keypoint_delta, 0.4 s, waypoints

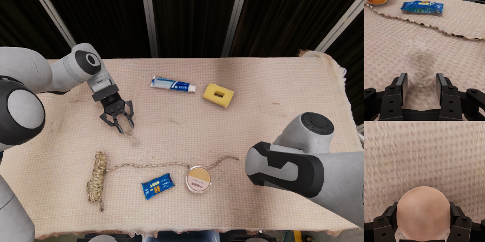R 283 775 114, -3 98 -18, -15 -19 -97, 53. L -223 808 296, 45 49 -75, -86 0 -51, 33. Camera 828, -1 93 37, 100 1 0

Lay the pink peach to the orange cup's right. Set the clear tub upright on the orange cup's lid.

R498481499494493460506508538 L499448499529499518472500484
